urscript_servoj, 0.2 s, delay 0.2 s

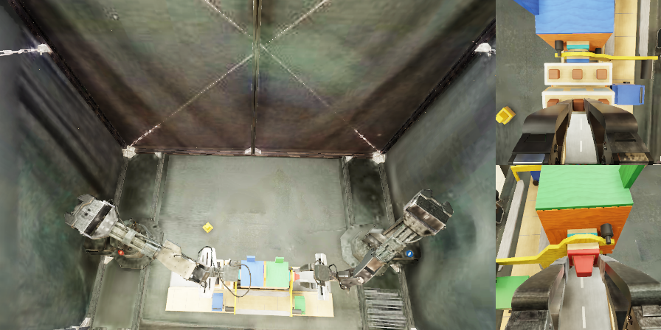R joints 47 -18 66 -100 41 132, -122 -167 114, 1 87 -49, 100 -1 0, 30. L joints -25 -5 23 11 57 -29, -123 117 149, 5 -30 -95, -100 0 -5, 13. Camera -224 7 1240, 44 1 -90, 3 -100 0
servoj([0.8266, -0.3086, 1.1507, -1.7487, 0.7213, 2.3117]) # right
rq_move(113) # right
servoj([-0.4343, -0.0919, 0.4041, 0.1960, 0.9876, -0.5102]) # left
rq_move(194) # left

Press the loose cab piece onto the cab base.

servoj([0.8236, -0.3025, 1.1541, -1.7535, 0.7114, 2.3182]) # right
rq_move(255) # right
servoj([-0.3843, -0.1077, 0.4121, 0.1451, 0.9530, -0.4479]) # left
rq_move(255) # left
